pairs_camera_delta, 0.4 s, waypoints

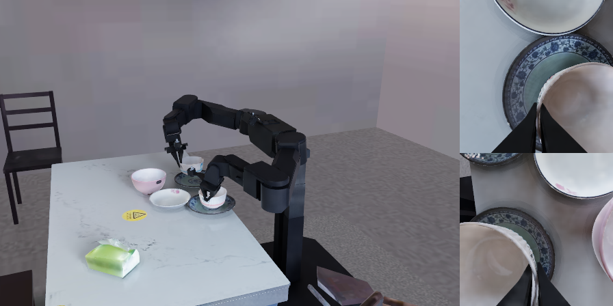R -224 53 2009, 21 98 4, -96 22 -20, 5. L -91 180 1766, -26 79 56, 36 -46 81, 3. Base. Camera 841, 0 -94 -34

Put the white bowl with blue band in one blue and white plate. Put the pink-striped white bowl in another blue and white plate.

R: position x=+16 y=+17 z=+23 rotation rx=+0.5 ry=-1.9 rz=-2.2 grip=-5 | L: position x=+1 y=+1 z=-1 rotation rx=+0.0 ry=+0.0 rz=-0.1 grip=-3 | base forward=+0 left=+0 turn_left=+0.0
